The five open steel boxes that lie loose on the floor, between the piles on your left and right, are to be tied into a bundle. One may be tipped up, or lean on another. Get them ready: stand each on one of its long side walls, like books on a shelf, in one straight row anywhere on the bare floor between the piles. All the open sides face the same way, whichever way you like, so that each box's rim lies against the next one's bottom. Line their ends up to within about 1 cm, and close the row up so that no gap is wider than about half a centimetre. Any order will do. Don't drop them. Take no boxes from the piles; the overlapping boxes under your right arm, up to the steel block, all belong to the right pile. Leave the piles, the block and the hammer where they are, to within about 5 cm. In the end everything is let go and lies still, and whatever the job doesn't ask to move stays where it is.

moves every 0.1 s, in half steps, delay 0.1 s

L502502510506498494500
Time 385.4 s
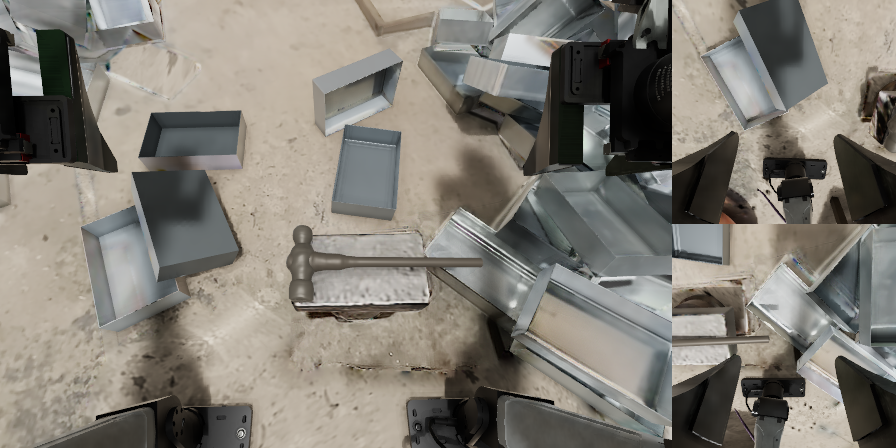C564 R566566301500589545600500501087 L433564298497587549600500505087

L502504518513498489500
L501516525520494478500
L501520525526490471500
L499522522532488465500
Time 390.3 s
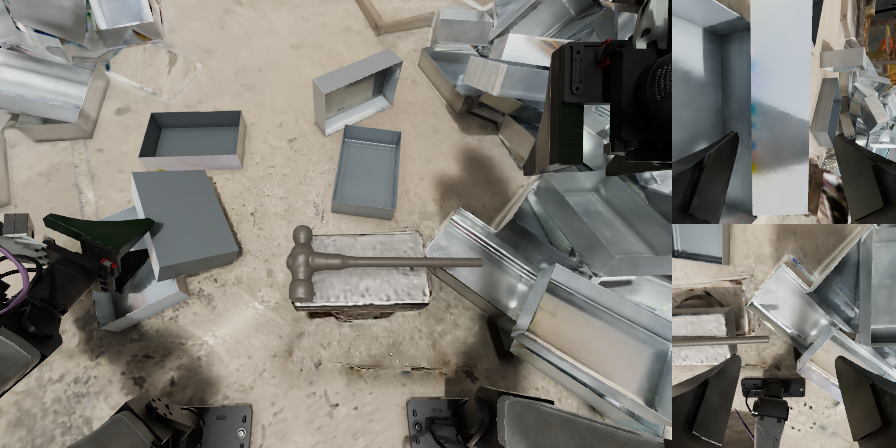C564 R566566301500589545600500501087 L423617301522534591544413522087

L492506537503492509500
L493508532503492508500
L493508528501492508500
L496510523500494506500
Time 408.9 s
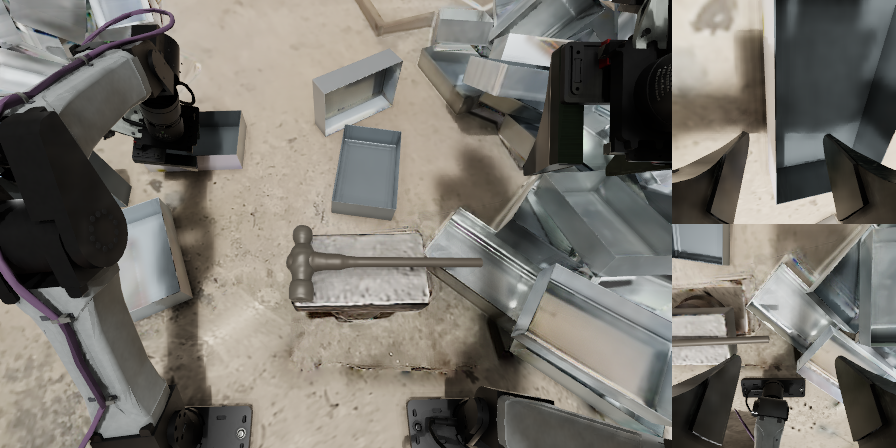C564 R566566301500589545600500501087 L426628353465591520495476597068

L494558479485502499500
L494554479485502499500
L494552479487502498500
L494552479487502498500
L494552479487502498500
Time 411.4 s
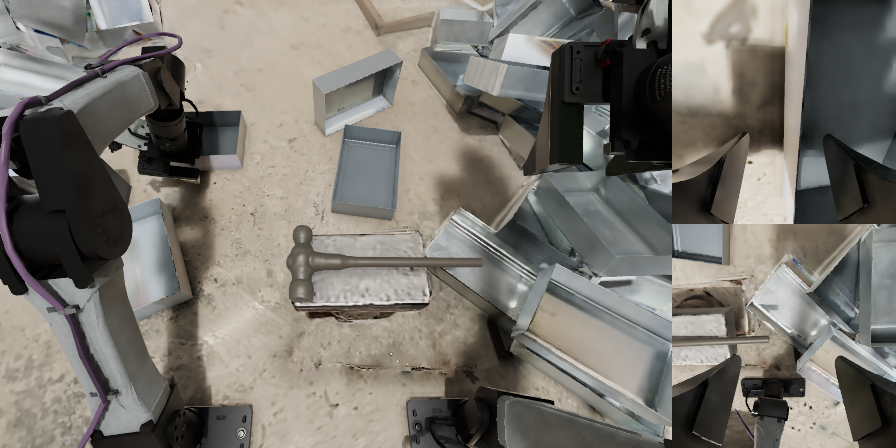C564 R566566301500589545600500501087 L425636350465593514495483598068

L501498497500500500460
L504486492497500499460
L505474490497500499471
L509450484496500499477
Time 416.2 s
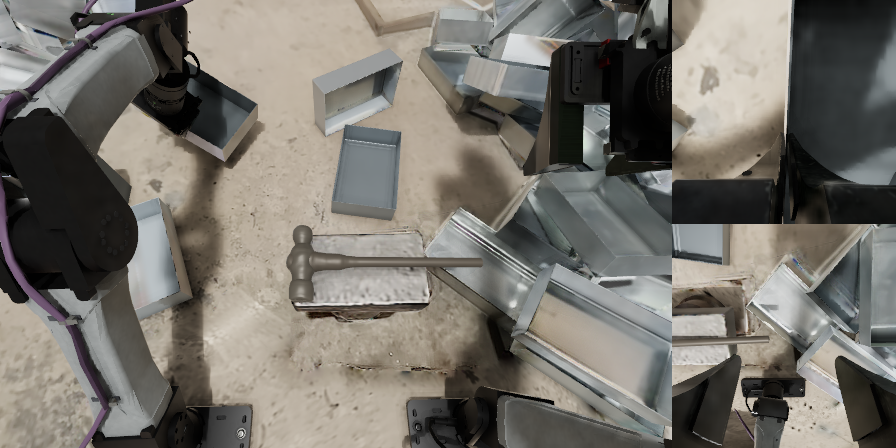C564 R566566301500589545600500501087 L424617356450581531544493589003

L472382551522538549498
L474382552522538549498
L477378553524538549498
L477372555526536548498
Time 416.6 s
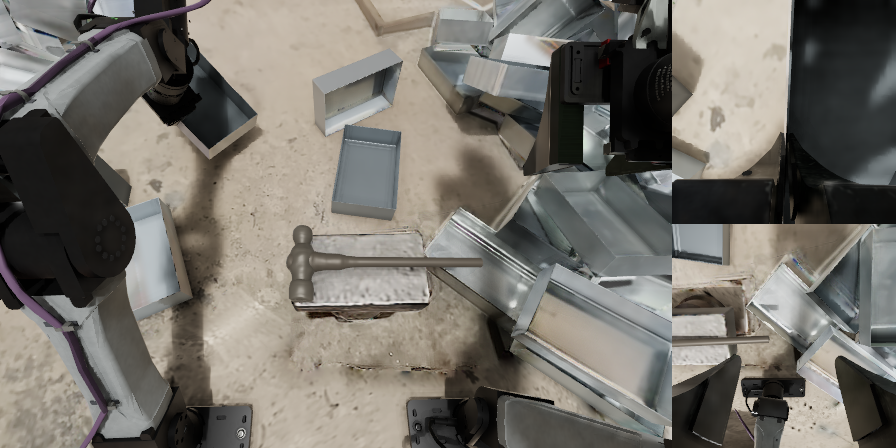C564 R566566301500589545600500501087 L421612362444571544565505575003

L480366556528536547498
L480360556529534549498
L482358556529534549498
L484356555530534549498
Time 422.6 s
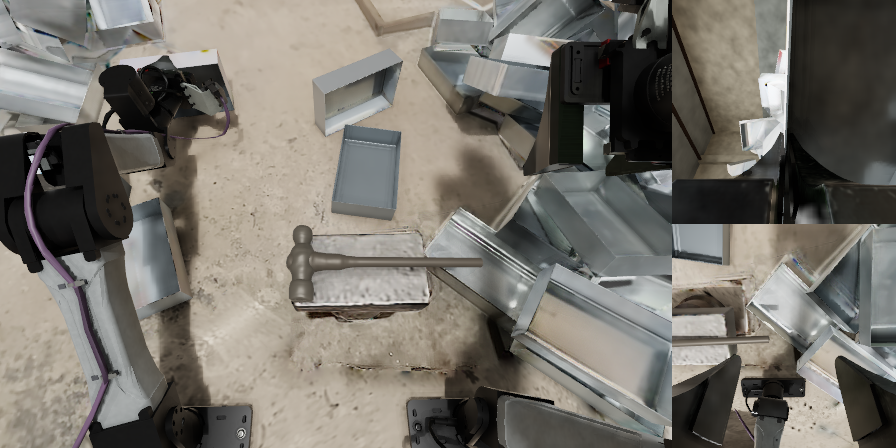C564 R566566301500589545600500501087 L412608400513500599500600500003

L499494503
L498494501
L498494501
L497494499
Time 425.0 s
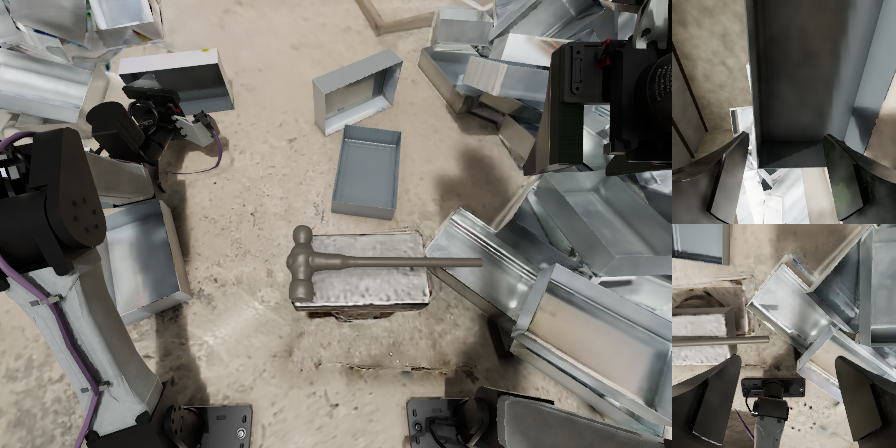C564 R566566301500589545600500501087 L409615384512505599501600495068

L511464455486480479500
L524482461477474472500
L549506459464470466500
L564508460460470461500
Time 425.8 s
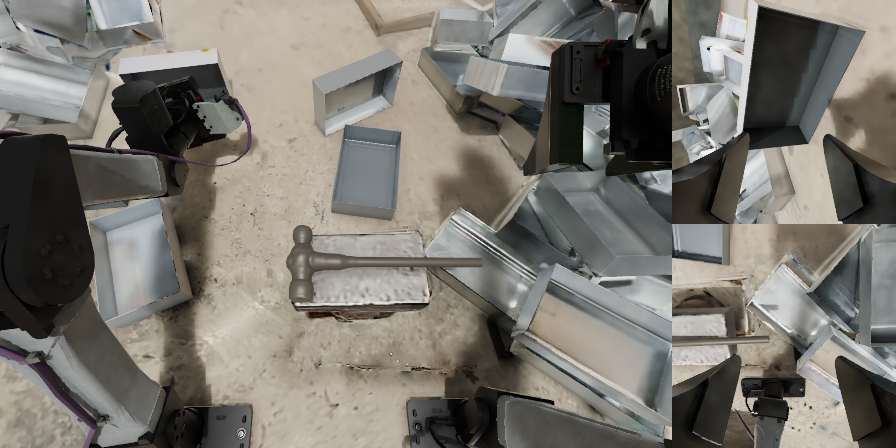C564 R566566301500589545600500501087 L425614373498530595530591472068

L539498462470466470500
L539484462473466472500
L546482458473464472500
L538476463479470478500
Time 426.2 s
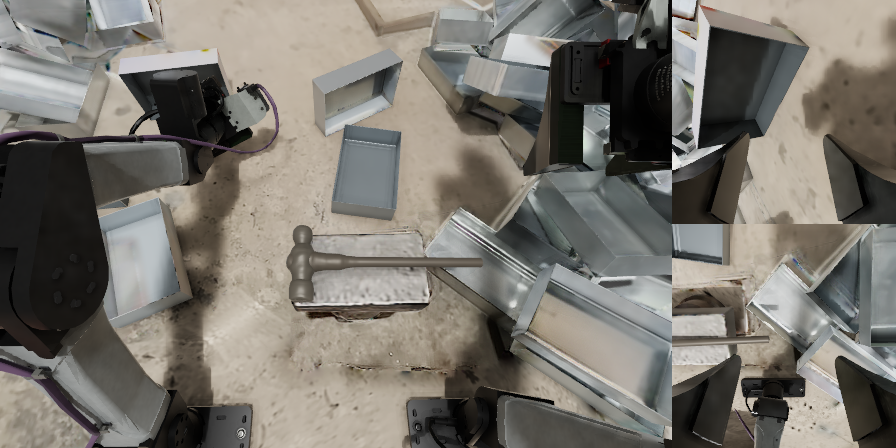C564 R566566301500589545600500501087 L435618370494546589545581461068

L555472459478472476500
L561474452477468472500
L543472461482472479500
L553472457481470477500
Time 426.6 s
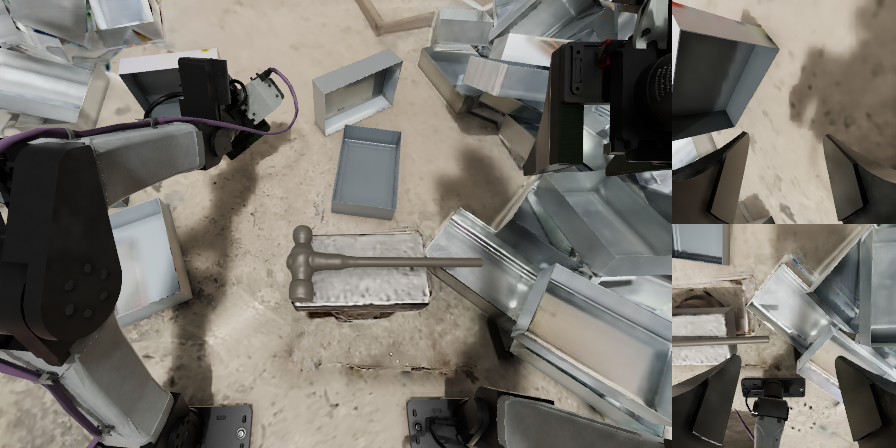C564 R566566301500589545600500501087 L445619366491559581560568458068

L556478450477468477500
L543476455481472482500
L554482450477472478500
L557498441471470479500
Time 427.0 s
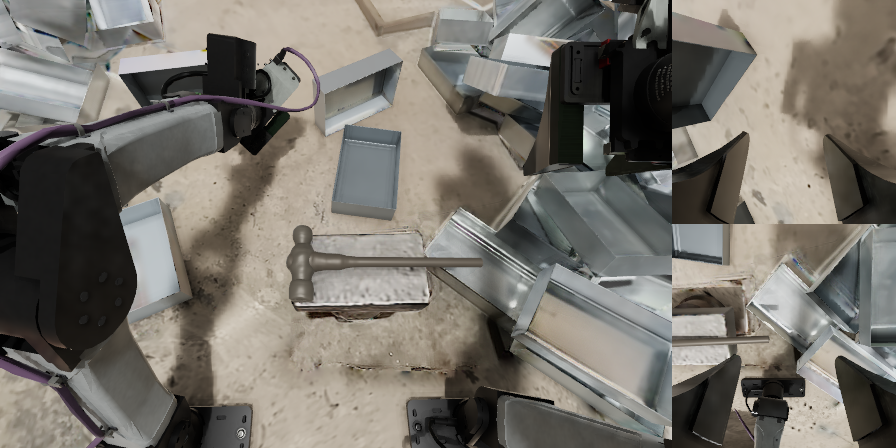C564 R566566301500589545600500501087 L455617364491566575571557459068

L545498448474472482500
L554506444472472482500
L558524436465470481500
L546526441467472484500
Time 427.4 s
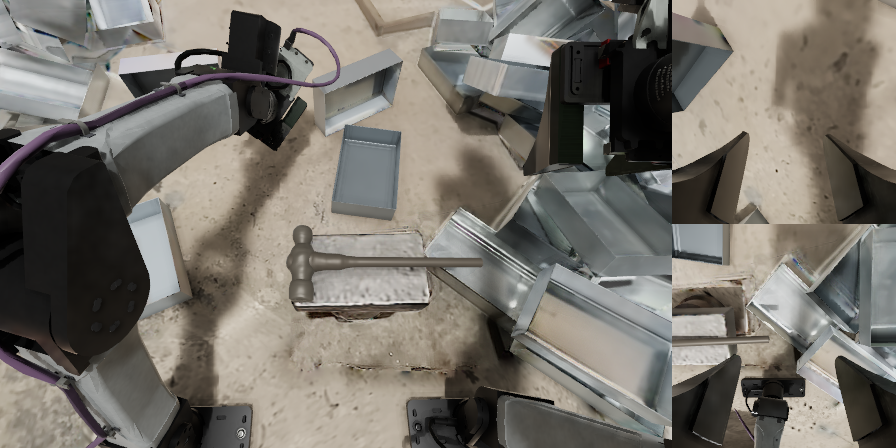C564 R566566301500589545600500501087 L465614360493572569581544462068

L553522436467472484500
L558518432464470483500
L550514439467472486500
L557514435467472484500
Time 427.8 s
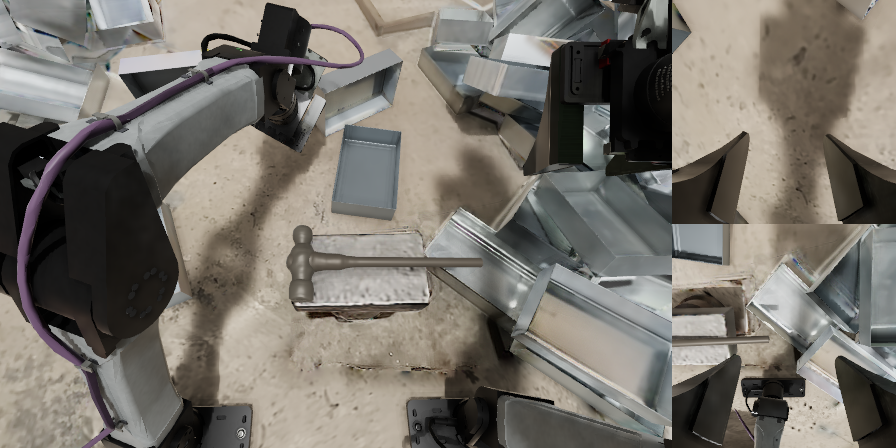C564 R566566301500589545600500501087 L475615356495580559589531466068

L563516426463472481500
L554516431467476484500
L562514431466476483500
L559514429464476483500
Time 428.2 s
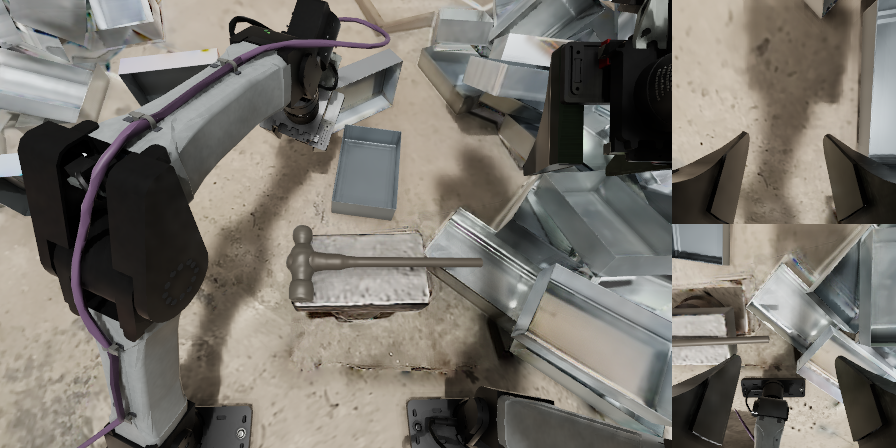C564 R566566301500589545600500501087 L484615352497585552594520473068

L557512435467476484500
L551510437470480488500
L539510439471484491500
L531508446475486494500
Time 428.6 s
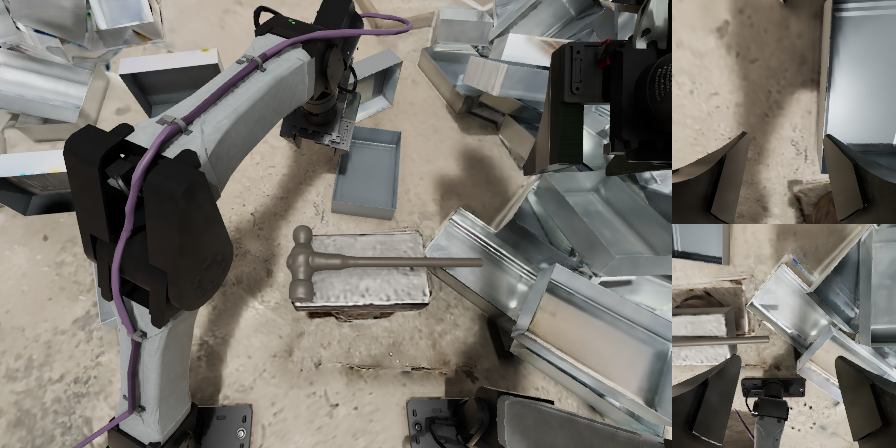C564 R566566301500589545600500501087 L494615348502590543598507481068

L525508453477488496500
L520508455480490497500
L512508457481494501500
L512506464485496501500
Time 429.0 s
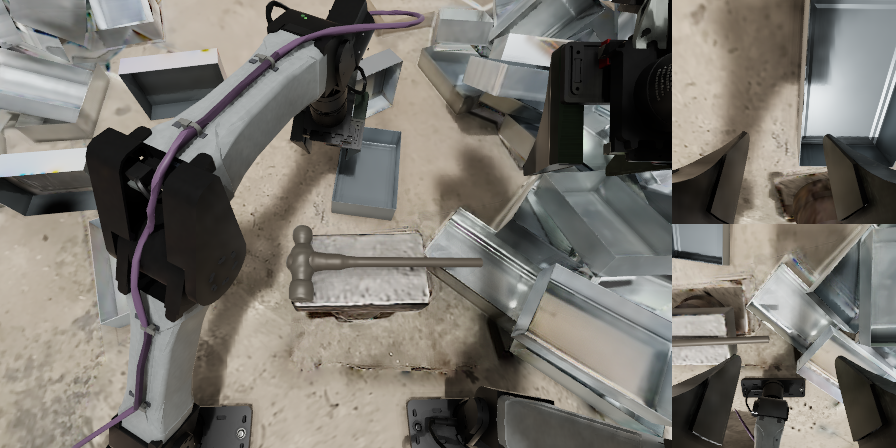C564 R566566301500589545600500501087 L499615346504592539599502485068

L514504469487498500500
L517504470488498502500
L518504472488500502500
L511506472488500502500
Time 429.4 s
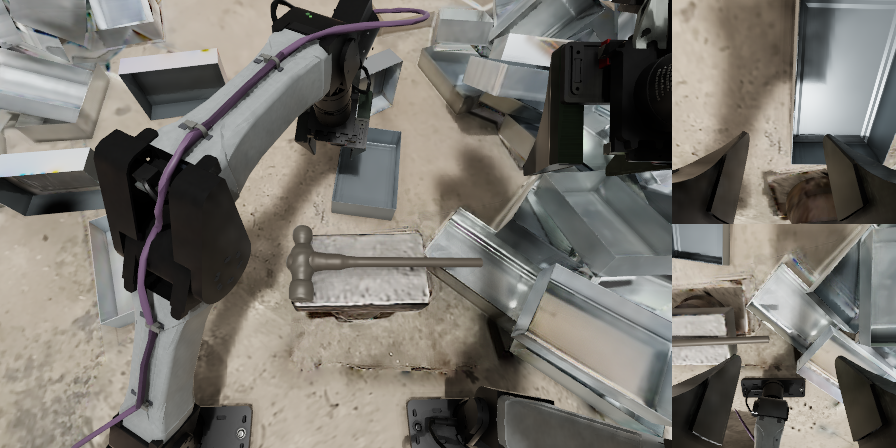C564 R566566301500589545600500501087 L501615346506592539599500486068

L504508469487500505500
L497508469487498505500
L497508469489498504500
L497508469489498504500
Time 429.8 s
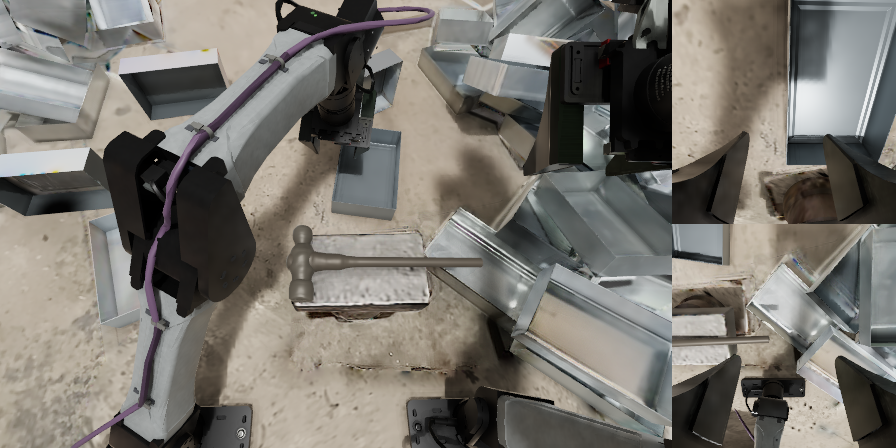C564 R566566301500589545600500501087 L503615346506592538599499485068

L497508469489498504500
L497508469489498504500
L497506475491500503500
L496504482493500505500
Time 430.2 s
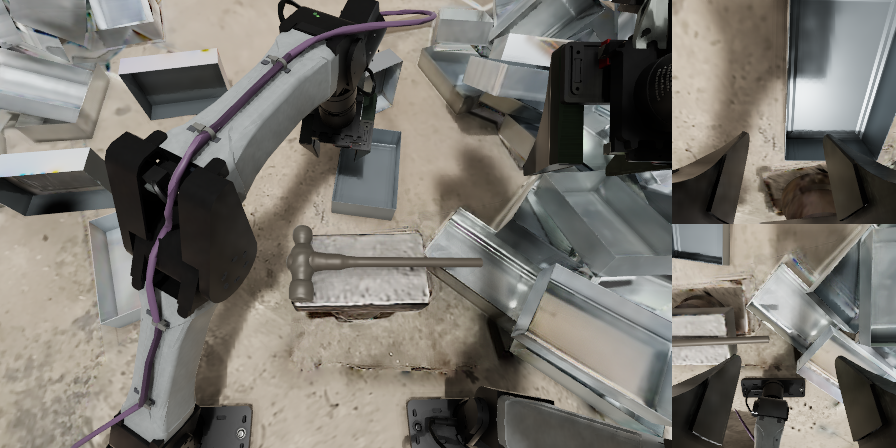C564 R566566301500589545600500501087 L503615344506593536599499486068

L495504491
L497502497
hold
hold
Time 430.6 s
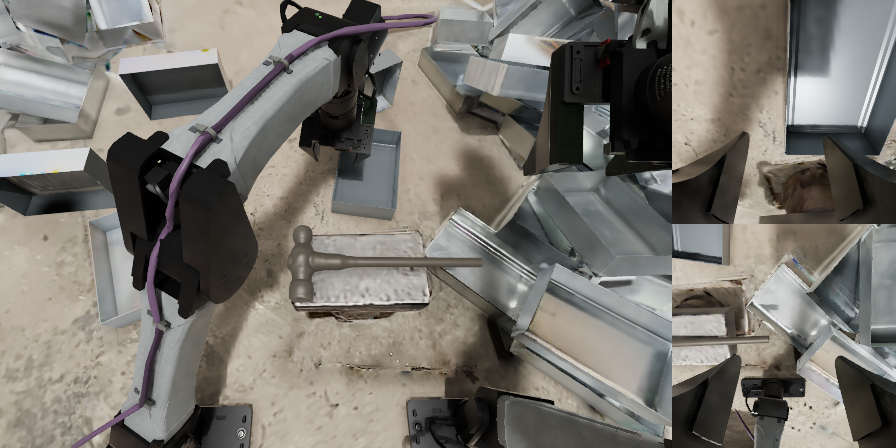C564 R566566301500589545600500501087 L503616342504594533599500486068

L499500504
L499500504
L501500504
hold
L505512513504500499500
L509526524507500495500
L511548530505502496500
L511566536506502498500
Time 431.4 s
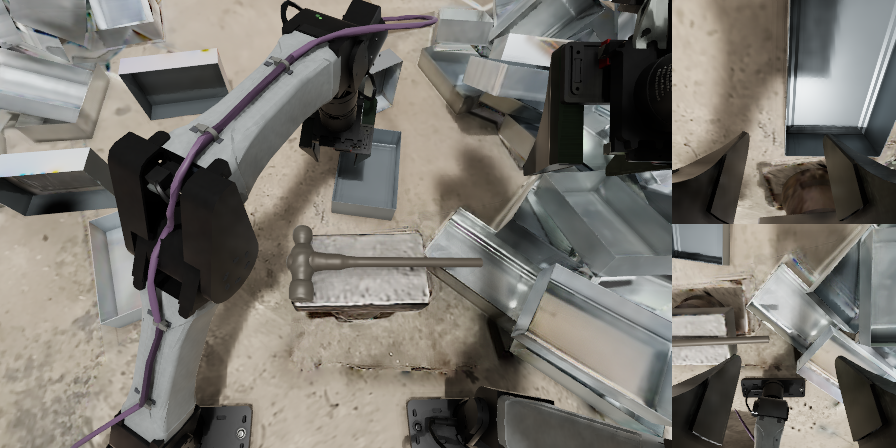C564 R566566301500589545600500501087 L503617342505594534599500486068

L507574536
L503570533
L503552531
L503540531506500498500
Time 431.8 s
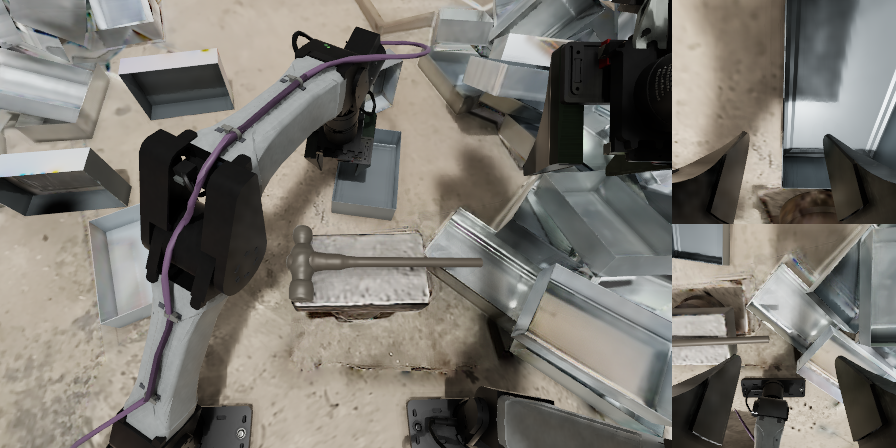C564 R566566301500589545600500501087 L504627345504594533599501486068

L502534529506500498500
L500530523
L500524523506502498500
L500514523505502496500
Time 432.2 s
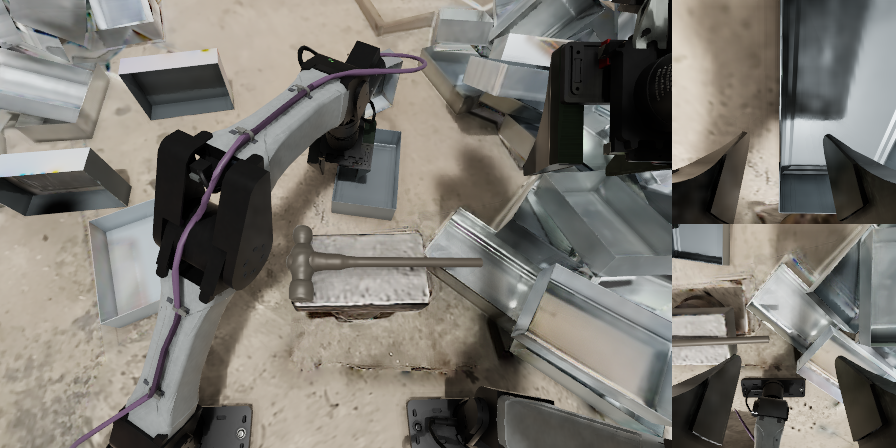C564 R566566301500589545600500501087 L505632346504595532599501486068

L497518520
L496522518
L494522519504500499500
L494520517
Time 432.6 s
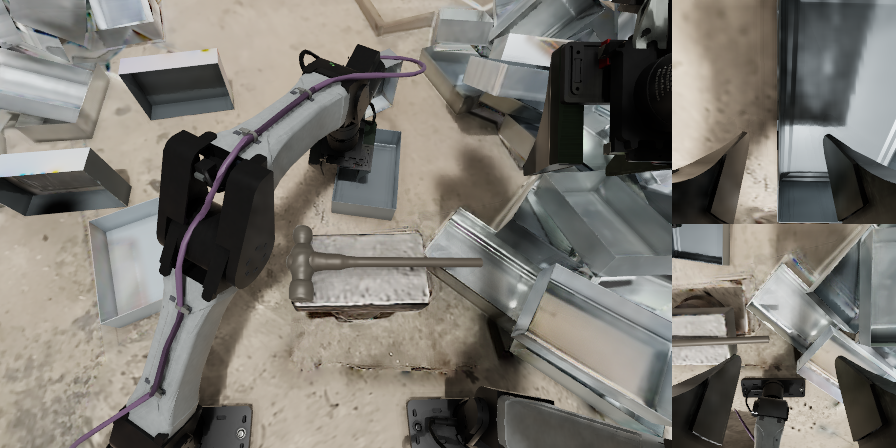C564 R566566301500589545600500501087 L505634347504594533599501486068

L493518515
L492514513
L492512513
L492510513
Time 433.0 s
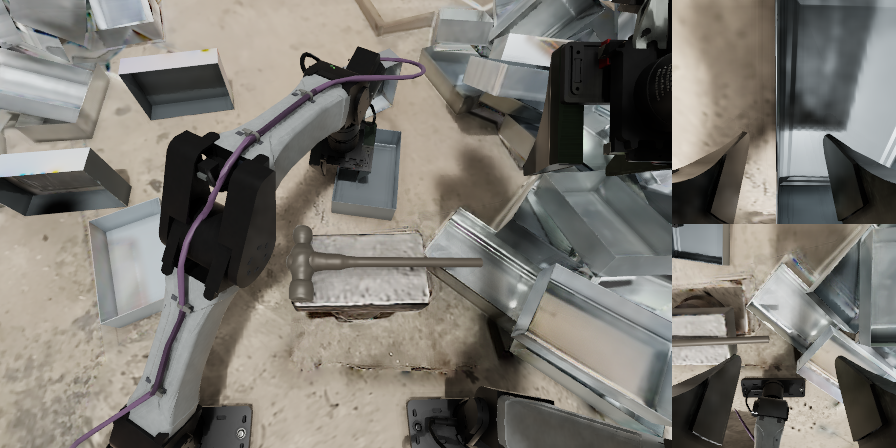C564 R566566301500589545600500501087 L505635347504594533599501486068

L492510513
L491510512
L492508507
L495506504
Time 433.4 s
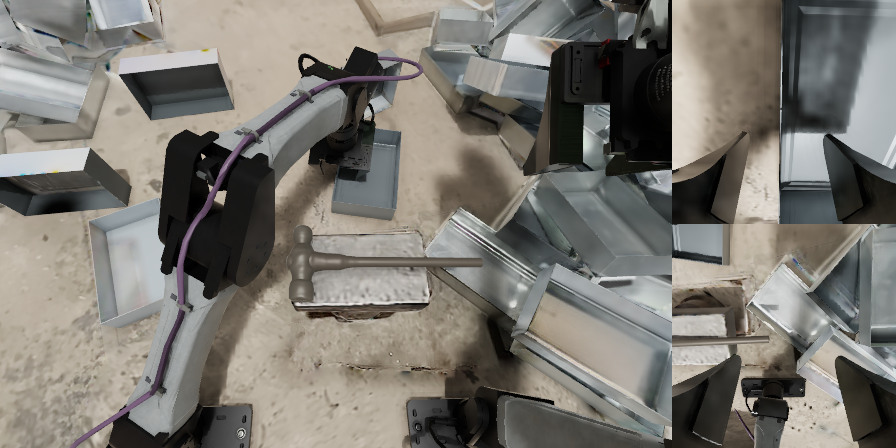C564 R566566301500589545600500501087 L505636349504594534599500487068

hold
hold
hold
hold
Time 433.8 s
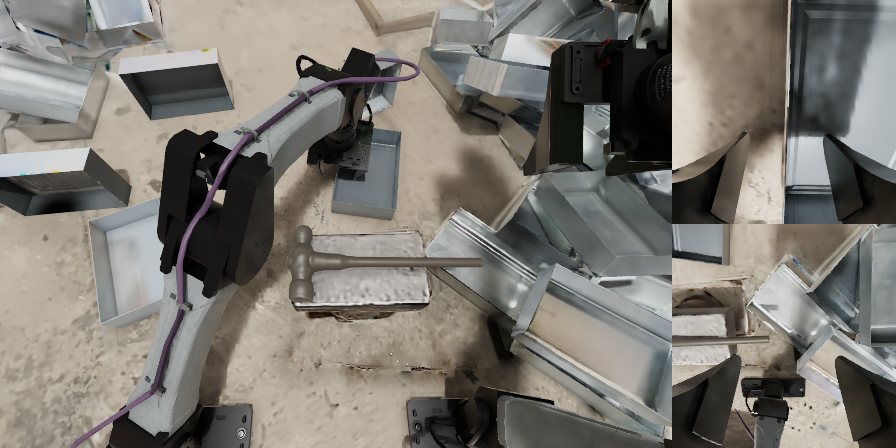C564 R566566301500589545600500501087 L504636349504594534599500486068

L501500496498502501460
L500500494498502501460
L498488490496500501460
L496476484494500502471
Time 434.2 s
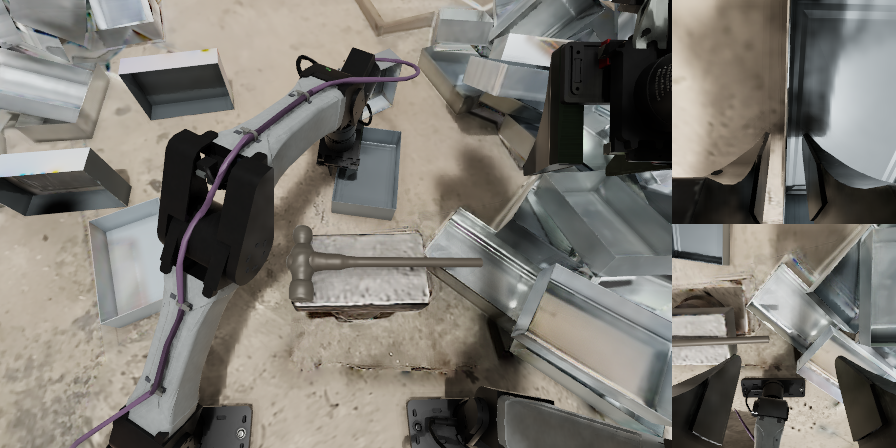C564 R566566301500589545600500501087 L504636349504594534599501486026

L494454479494500502477
L493430475494500502495
L497408480498500501500
L503390490506500498500
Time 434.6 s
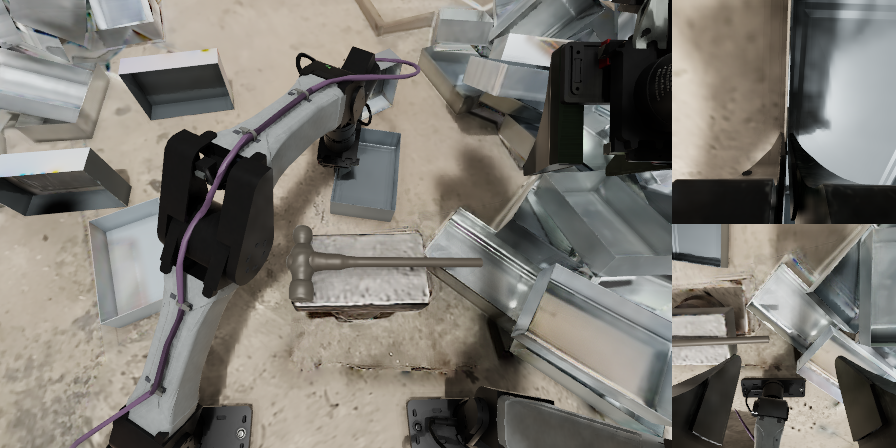C564 R566566301500589545600500501087 L503635347503595531599502486003

L509400501511500494500
L510418505512500493498
L507432502509500495498
L508432504511500494498
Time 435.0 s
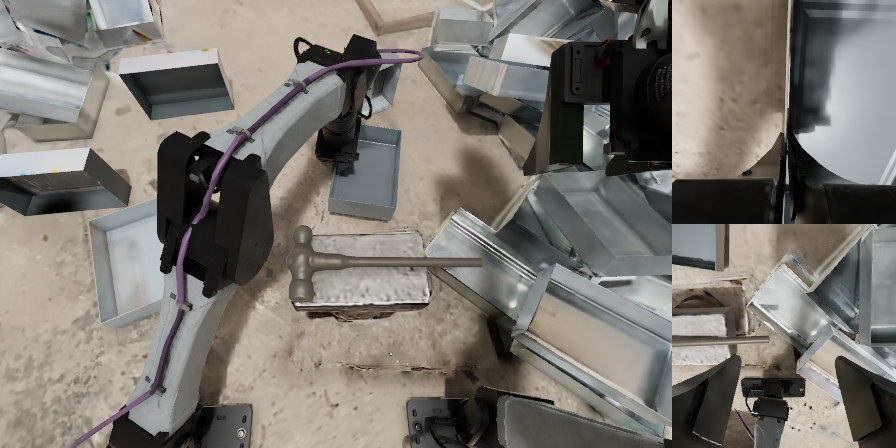C564 R566566301500589545600500501087 L503631346502595530599502485003

L509432507511500494498
L512432509512500493498
L512436509512498493498
L506452506511498494498
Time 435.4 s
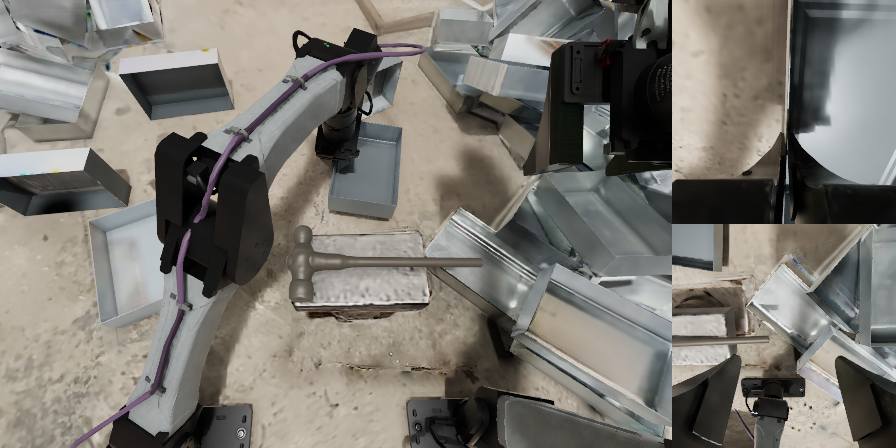C564 R566566301500589545600500501087 L503628346503595530599502485003

L503460501507498495498
L503466503507498495498
L503478503
L503494503
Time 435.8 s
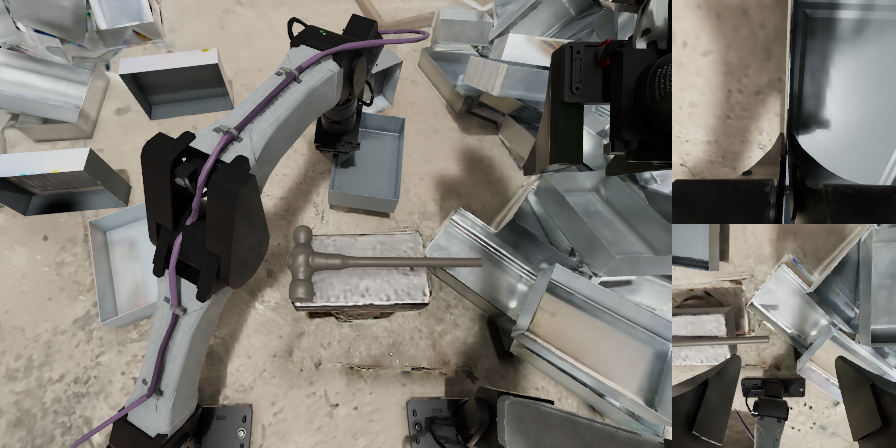C564 R566566301500589545600500501087 L503623347504594533599501485003

L503504501
L503506501
L503506501
L503506501
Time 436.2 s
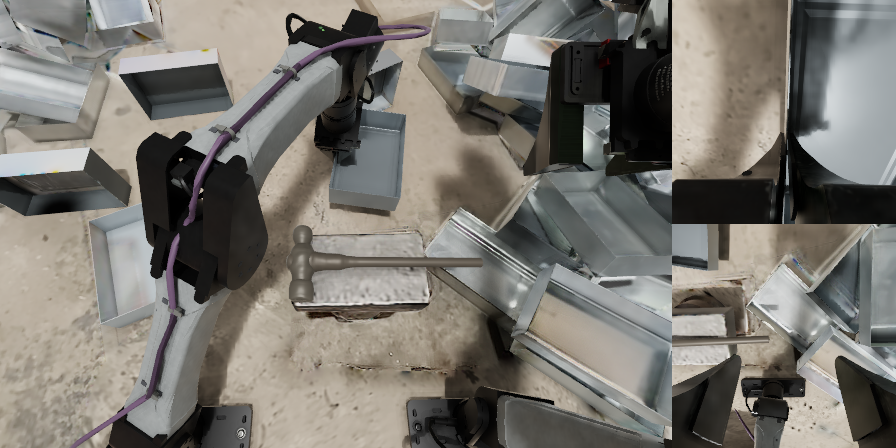C564 R566566301500589545600500501087 L503622347504594534599500486003

L503506501
L503506501
L502506499
L502506499
L503504501
L501506502
L501504502
L501504502
L501504502
L515494512509500501498
L528484519517500500498
L552462532529502498498
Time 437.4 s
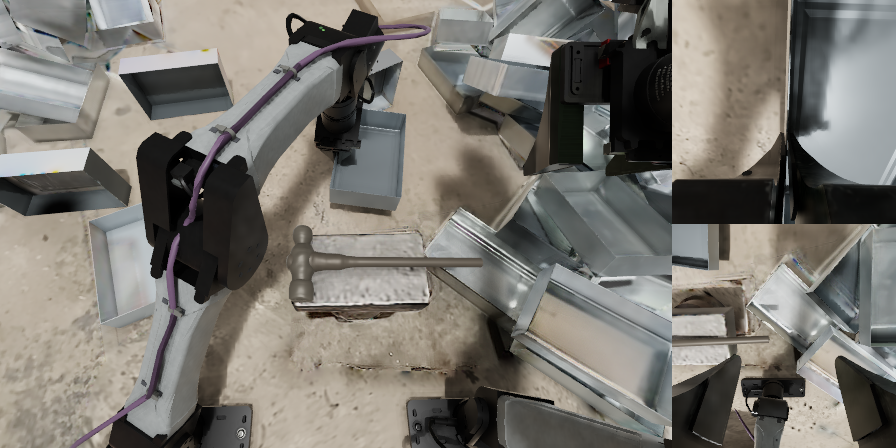C564 R566566301500589545600500501087 L504622347505594534599500486003

L568440541540504498498
L573410548549510499498
L570386553555512499498
L538370557555520505498
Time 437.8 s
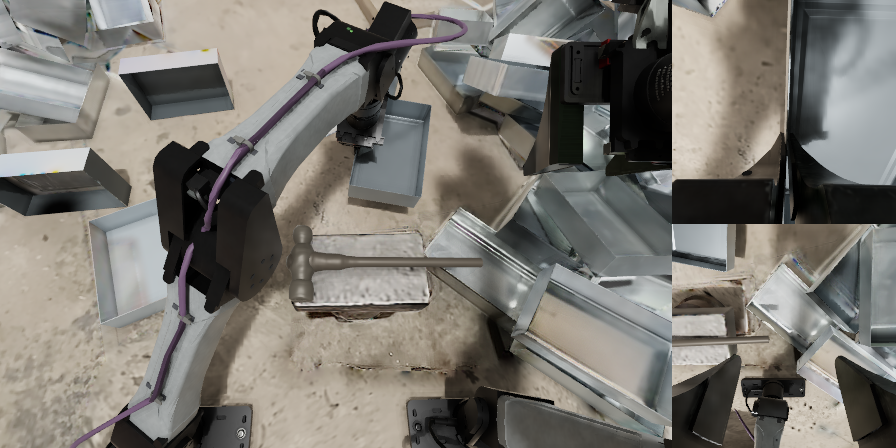C564 R566566301500589545600500501087 L515615349508588546598501481003

L507360559555526512498
L459358564552530519498
L425348570551530522498
L433372563542520517498
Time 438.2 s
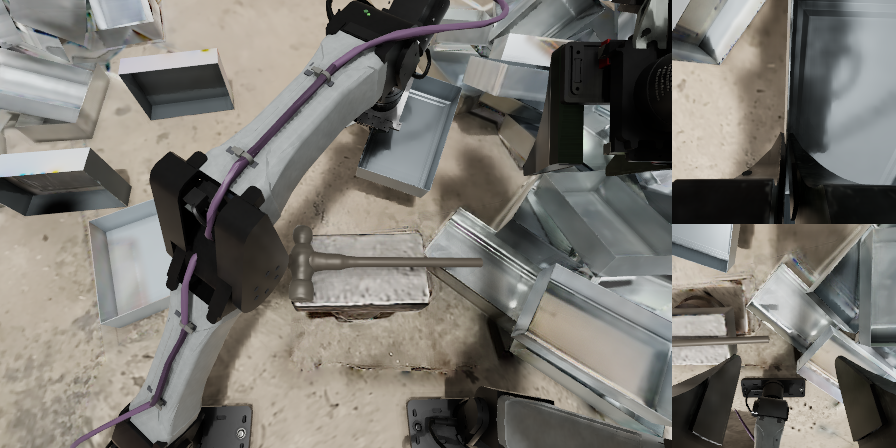C564 R566566301500589545600500501087 L519603353513580559594510467003

L423392564537516514498
L426412559533516514498
L427418556530518512498
L421418557530518512498
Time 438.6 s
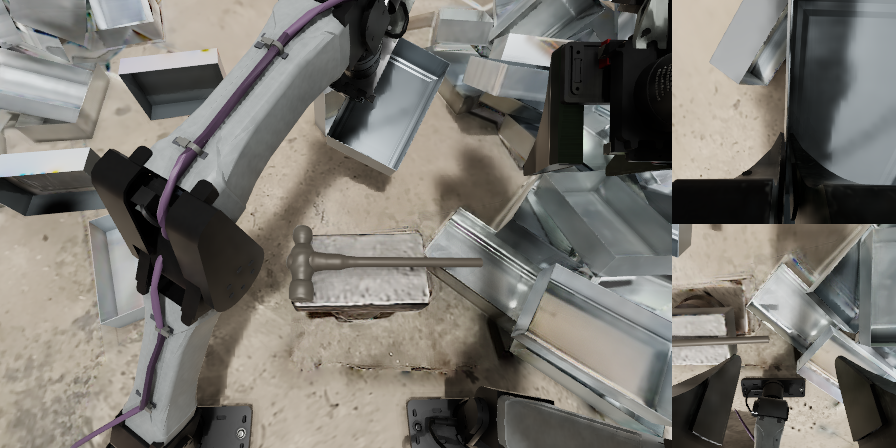C564 R566566301500589545600500501087 L507592359512573567589522460003

L418420555531520510498
L418426555531520510498
L444440544526516508498
L446440545528516507498
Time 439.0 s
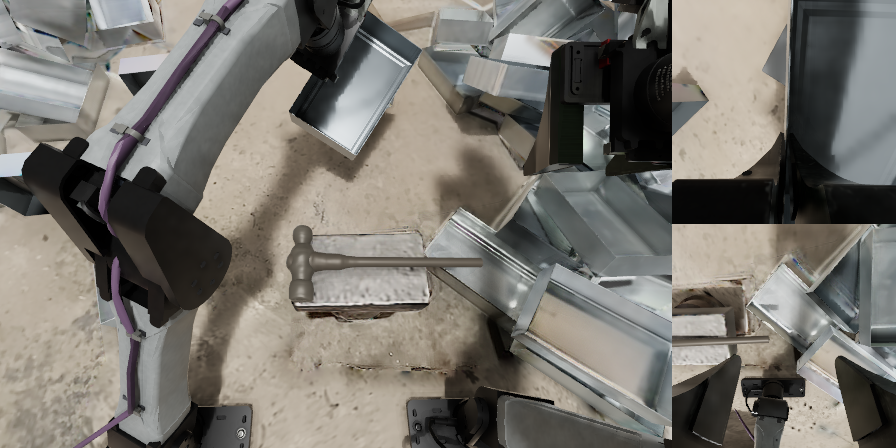C564 R566566301500589545600500501087 L494585365512569571585530456003

L442440546529518509498
L430436547531520510498
L442436545530514506498
L432432546535514509498
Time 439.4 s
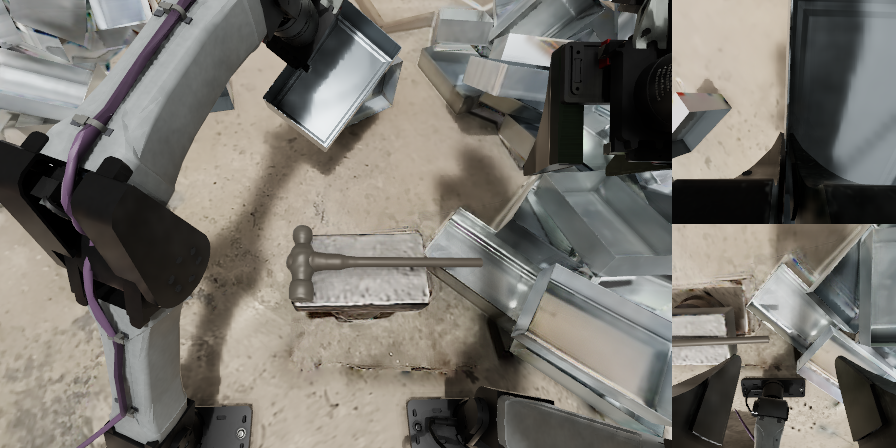C564 R566566301500589545600500501087 L485583369514567573580536452003

L434430547538516510498
L426432548539518514498
L440432545536514510498
L434430547541514513498
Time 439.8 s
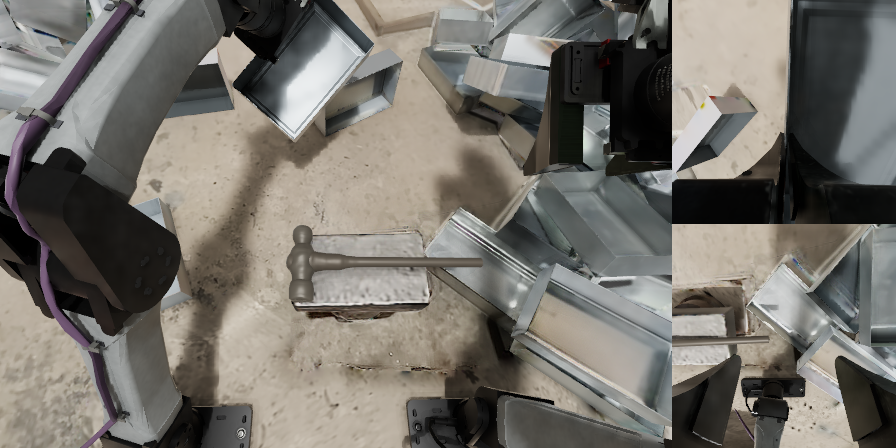C564 R566566301500589545600500501087 L474581373515562577576543450003

L432432546544514516498
L423432547547516517498
L435428543543512514498
L429426545549512518498
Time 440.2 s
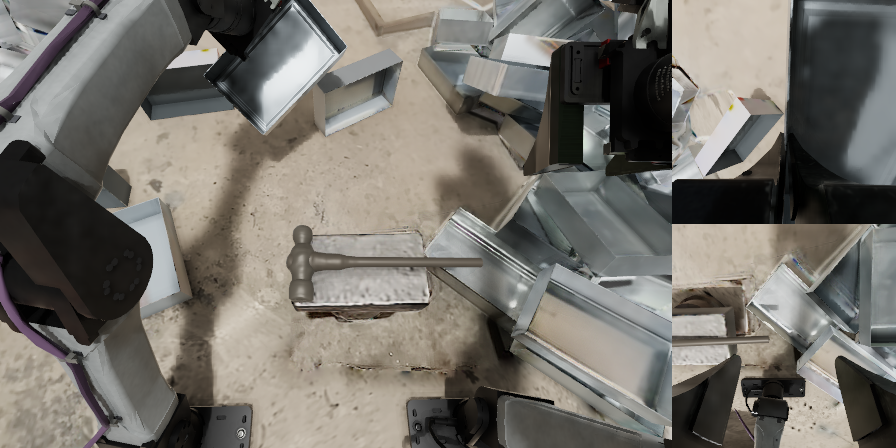C564 R566566301500589545600500501087 L463580376515557581570552451003

L426428542553512523498
L433430537551512524498
L422432537557510528498
L415430535564510534498
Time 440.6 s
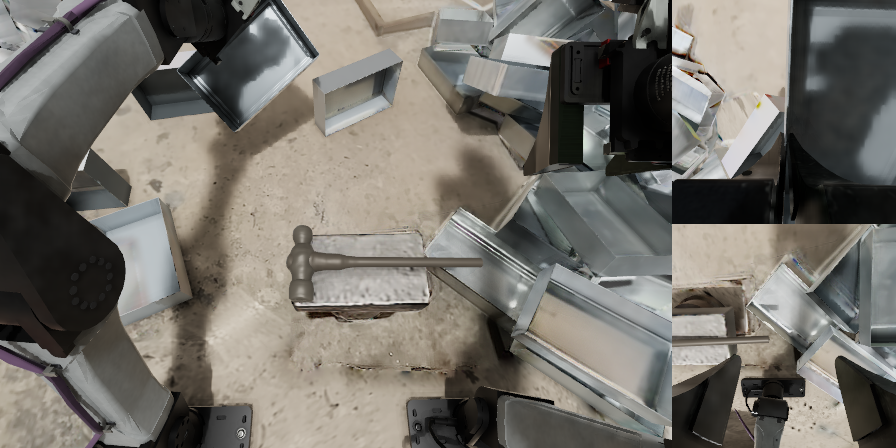C564 R566566301500589545600500501087 L453581379514549586563562454003

L416436522567512539498
L419432517569512543498
L427426510570512545498
L434416505571512549498
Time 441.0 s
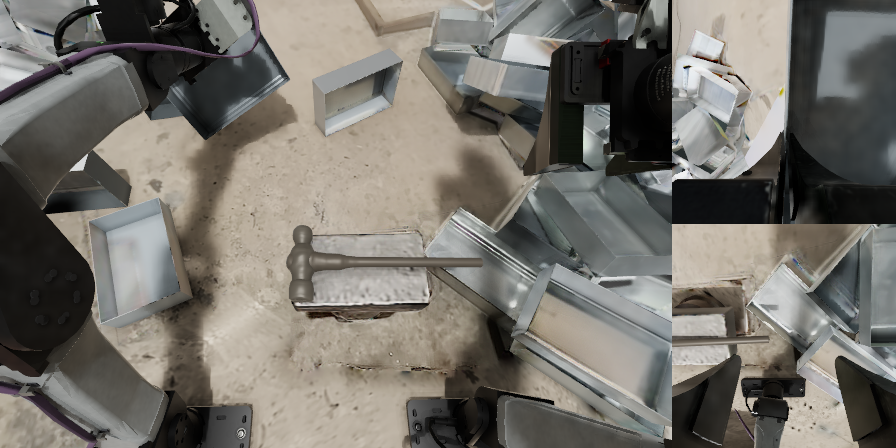C564 R566566301500589545600500501087 L440587379512539592551577461003

L440408498572514551498
L440404494570514553498
L439402490569512556498
L442402487568510558498
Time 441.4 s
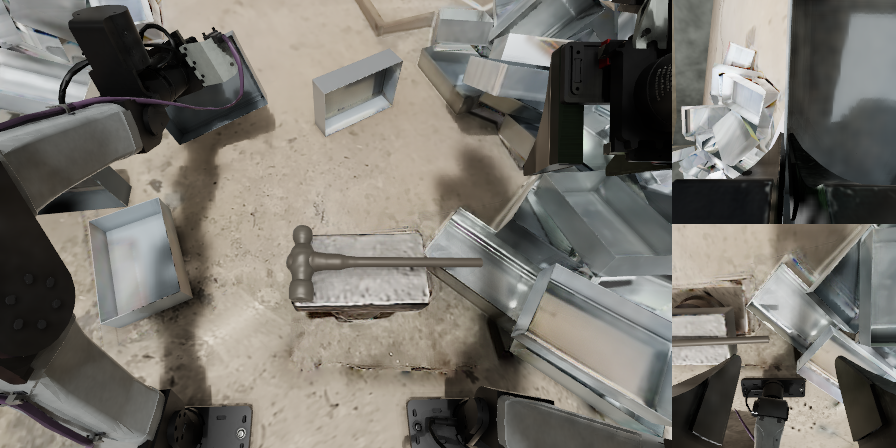C564 R566566301500589545600500501087 L431591378512526596534590472003

L446412492566510559498
L447428496564508558498
L455462512554506549498
L462508524542504540498
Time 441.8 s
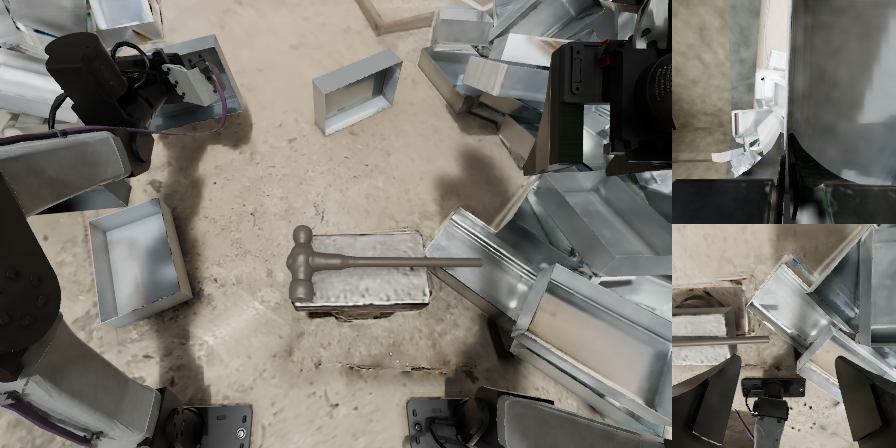C564 R566566301500589545600500501087 L423587376513512598516598486003

L474528522527502528498
L482536526520500520498
L481520528520498514498
L481492524524498515498
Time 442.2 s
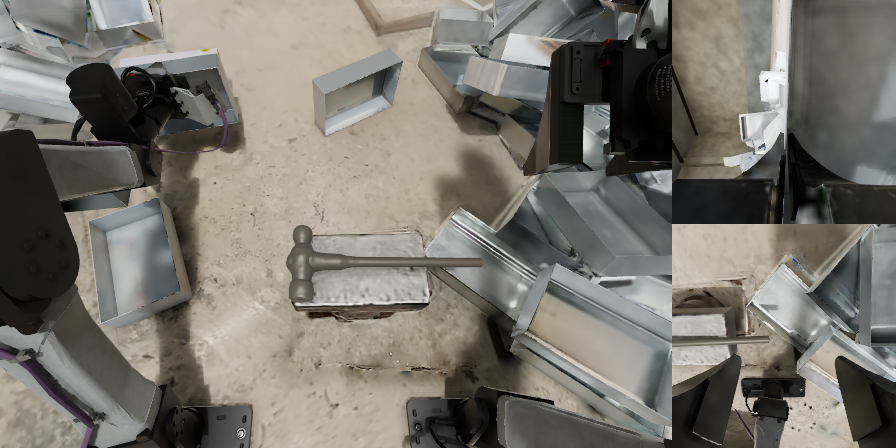C564 R566566301500589545600500501087 L420598379514508599506599491003

L480488526526498514498
L480484526526498514498
L480484526528498513498
L482488521526498514498
